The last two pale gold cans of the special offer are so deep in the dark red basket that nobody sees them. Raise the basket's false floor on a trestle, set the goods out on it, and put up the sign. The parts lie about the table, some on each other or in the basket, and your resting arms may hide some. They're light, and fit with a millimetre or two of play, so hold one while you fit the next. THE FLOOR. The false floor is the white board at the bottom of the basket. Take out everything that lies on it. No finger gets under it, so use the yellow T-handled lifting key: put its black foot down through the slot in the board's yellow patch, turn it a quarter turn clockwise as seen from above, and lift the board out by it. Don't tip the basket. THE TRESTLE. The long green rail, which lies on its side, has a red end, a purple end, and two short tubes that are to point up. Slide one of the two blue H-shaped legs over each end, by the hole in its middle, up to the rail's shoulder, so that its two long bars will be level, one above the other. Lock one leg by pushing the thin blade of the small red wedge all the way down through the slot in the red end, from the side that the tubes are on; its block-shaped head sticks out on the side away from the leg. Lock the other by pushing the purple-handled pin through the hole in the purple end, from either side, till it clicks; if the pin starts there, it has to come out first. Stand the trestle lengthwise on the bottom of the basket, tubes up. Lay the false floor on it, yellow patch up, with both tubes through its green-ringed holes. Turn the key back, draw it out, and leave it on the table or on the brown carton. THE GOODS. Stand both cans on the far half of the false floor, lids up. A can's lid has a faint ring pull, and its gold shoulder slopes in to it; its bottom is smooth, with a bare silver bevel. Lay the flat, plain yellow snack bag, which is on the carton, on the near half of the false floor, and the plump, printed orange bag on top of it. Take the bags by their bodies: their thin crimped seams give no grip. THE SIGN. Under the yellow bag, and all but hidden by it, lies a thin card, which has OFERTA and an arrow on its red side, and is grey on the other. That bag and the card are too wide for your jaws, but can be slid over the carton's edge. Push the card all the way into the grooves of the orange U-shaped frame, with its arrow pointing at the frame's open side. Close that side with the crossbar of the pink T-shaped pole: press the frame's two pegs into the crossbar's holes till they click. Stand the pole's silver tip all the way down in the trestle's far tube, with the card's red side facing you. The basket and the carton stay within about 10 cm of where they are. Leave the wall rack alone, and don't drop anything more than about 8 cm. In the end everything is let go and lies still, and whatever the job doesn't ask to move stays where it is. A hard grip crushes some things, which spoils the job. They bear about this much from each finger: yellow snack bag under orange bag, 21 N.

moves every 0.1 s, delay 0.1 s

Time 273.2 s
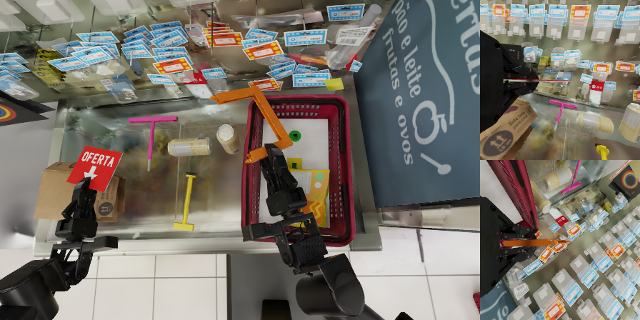C574 R499650295472507596554419522016e576651172 L367665280493519598516597482005e369580170

L538481521497509496495e501502489
L540479519497510497495e501504489
L542479517497511498495e501507488
L544477515498512498495e502510489
L546475514498512498495e502512490
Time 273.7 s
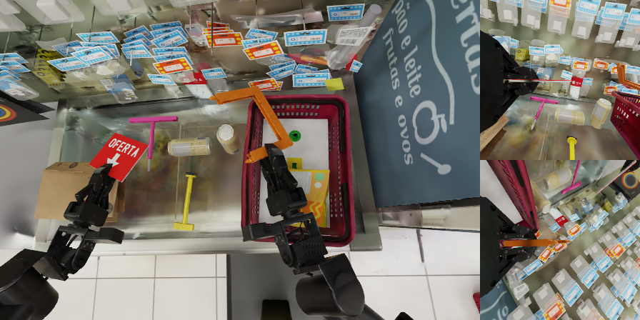C574 R499650295472507596554419522016e576651172 L388659288513529595516594469005e370582164

L546474512499512500495e502514491
L547473510499513501495e503516493
L547473508499513501495e503517495
L546471506501512503495e503519497
L546471504501513504495e504520499
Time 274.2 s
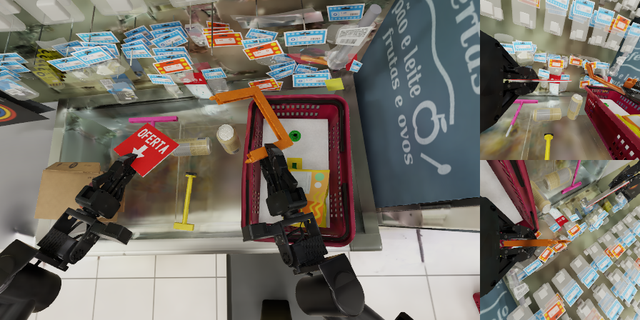C574 R499650295472507596554419522016e576651172 L412650292534536587506592460005e372590161

L545471503501513504495e504521502
L542470503502512506495e504521505
L540470501503512507495e504521507
L538471500503511507495e505521509
L535472500503510508495e505520511
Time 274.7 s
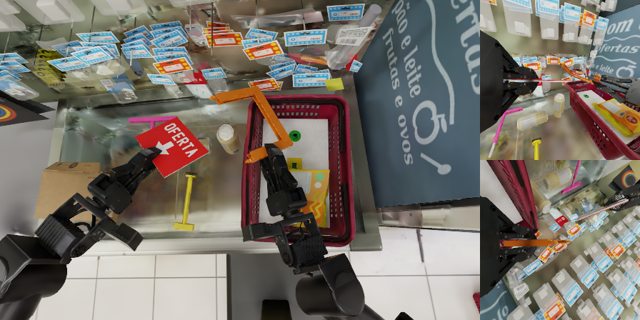C574 R499650295472507596554419522016e576651172 L433639291548542577486590460005e373599162

L533472499504510508495e505518513
L529472499505509509495e504516514
L525475498505508509495e504514515
L523476498505507509495e504513515
L520478498505506509495e504511516
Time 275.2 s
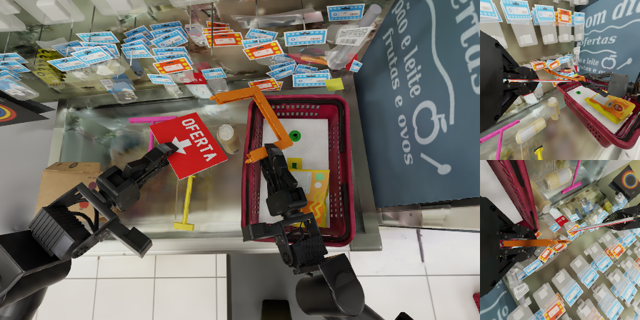C574 R499650295472507596554419522016e576651172 L447629290551548571464587467005e375608169

L518479498505506508495e504510515
L515481499505505507495e504508514
L512483499504503506495e503506513
L510486499503503505495e502504511
L507489499503502504495e502503509
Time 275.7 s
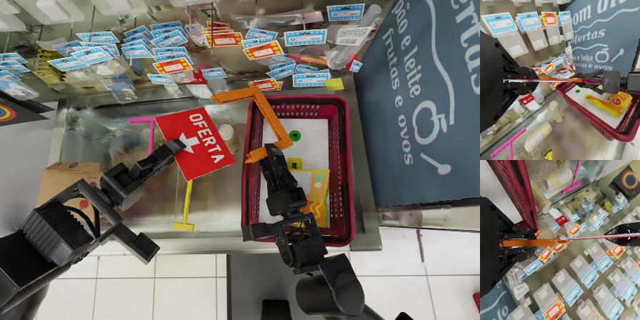C574 R499650295472507596554419522016e576651172 L454621289550551570450583476005e377612175

L505492500503501504495e502503506
L504495499e501502504
L503497499e500500502
L501500499
hold
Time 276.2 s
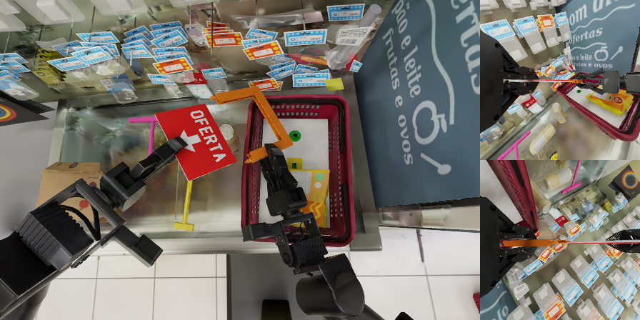C574 R499650295472507596554419522016e576651172 L455618289548551571446581479005e378613178

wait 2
L506506504
L510512508
L513513509
L513511509
L510506506
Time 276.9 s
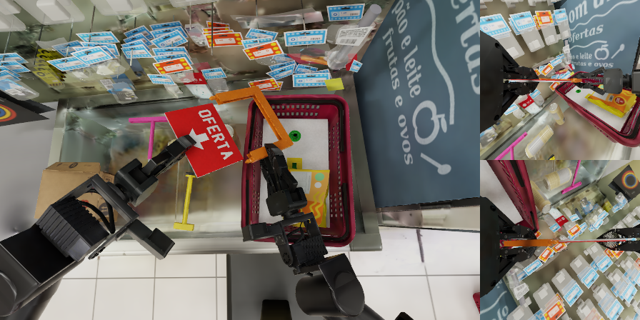C574 R499650295472507596554419522016e576651172 L459623292548551571446581478005e378613181

L506503504
L502500502
hold
hold
hold
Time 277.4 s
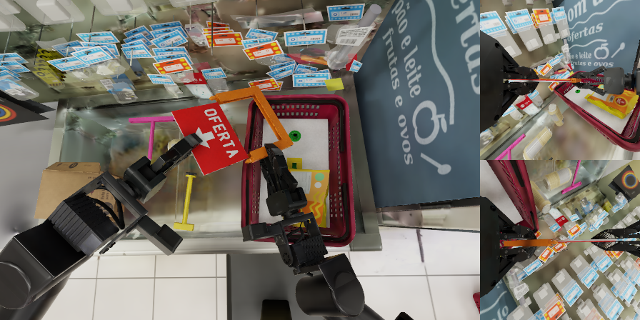C574 R499650295472507596554419522016e576651172 L461624293549551571445581479005e378614183

L500499502
L500498503
L500499502
hold
hold
hold
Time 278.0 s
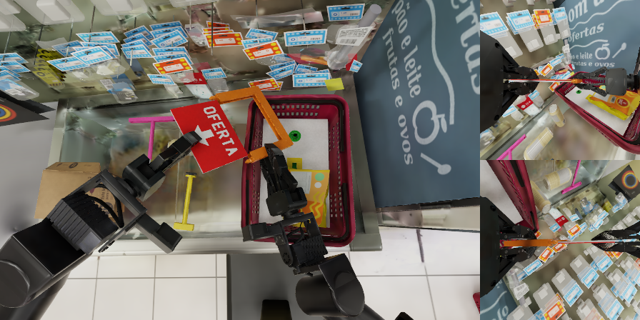C574 R499650295472507596554419522016e576651172 L461624294548551571446581479005e378614184

L501502499
L502503499
L503503500
L504503502
L504503503
L503503503
L503503503
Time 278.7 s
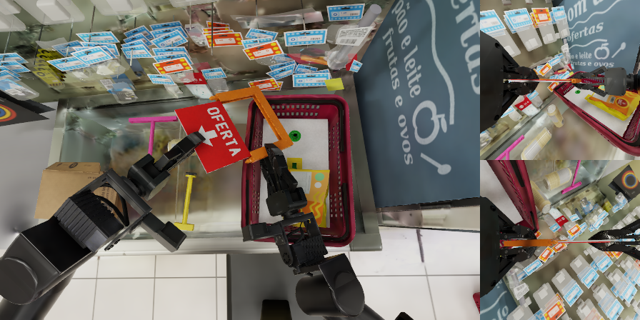C574 R499650295472507596554419522016e576651172 L463625294549551571446581479005e379615185

L503503503
L502501502
hold
hold
hold
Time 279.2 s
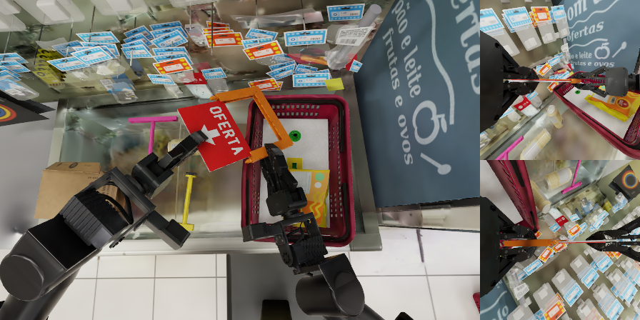C574 R499650295472507596554419522016e576651172 L464626295549551571446581479005e380616186

hold
L504504503
L509508506
L512510507
L512510507
L512509507
L513509507
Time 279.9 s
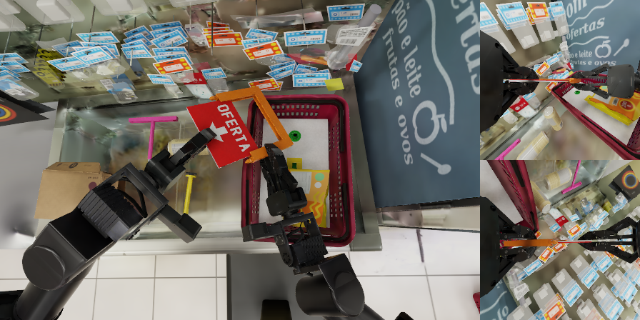C574 R499650295472507596554419522016e576651172 L468630298548551571445581479005e384620189

L513509507
L512509507
L512509507
L512510507
L513510507
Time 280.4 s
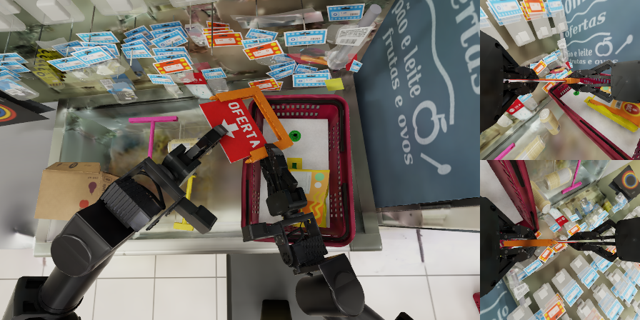C574 R499650295472507596554419522016e576651172 L474635302548551571445581479005e389625194

L513510507
L513509506
L512509506
L510508506
L508506505
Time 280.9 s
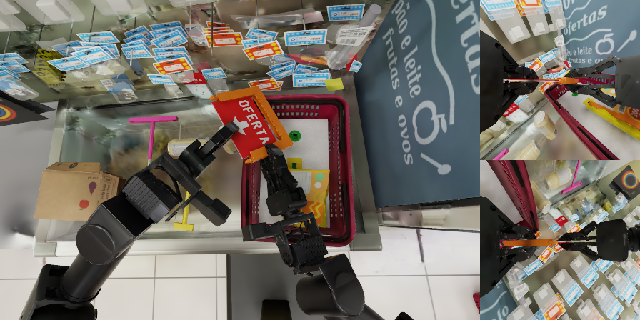C574 R499650295472507596554419522016e576651172 L480640305548551571446581479005e394629198

L507505504
L507505503
L506505503
L505504503
L503502501
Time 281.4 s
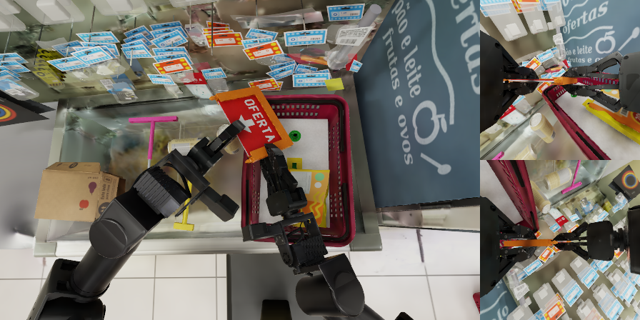C574 R499650295472507596554419522016e576651172 L483643307548551571446581479005e397631200

hold
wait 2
L501501500500500500521
L501501500500500500521
L500500500499500500517
L499500500499500500507
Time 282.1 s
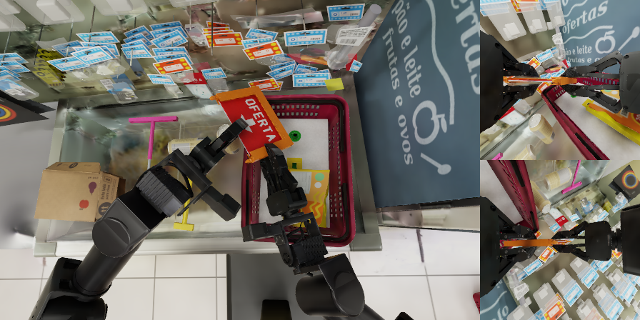C574 R499650295472507596554419522016e576651172 L484643308548551571446581479021e397632200

hold
hold
hold
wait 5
L493493490500500500513
L486485480500500500513
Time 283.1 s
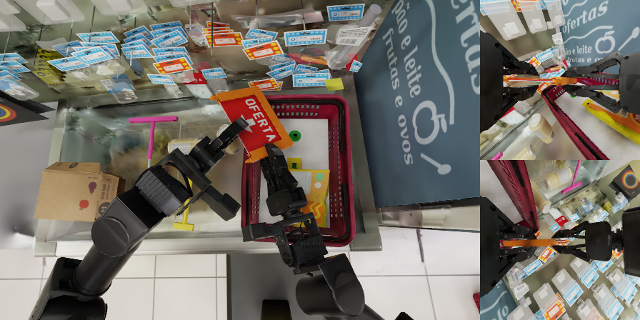C574 R499650295472507596554419522016e576651172 L483642307549552570446581478026e397631199

L480485476499496496509
L479489476497493491500
L474505477494491484500
L467517481492489480500
L456537485489489478500
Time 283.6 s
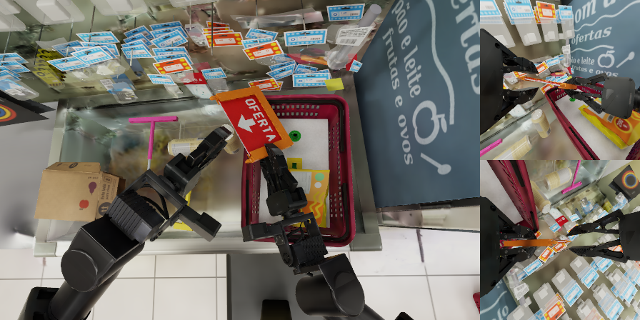C574 R499650295472507596554419522016e576651172 L473635297550544574465589471037e390629185

L452546488489491476500
L447555493487491477500
L448556496486491478500
L450553502485489479500
L451551506484488480500
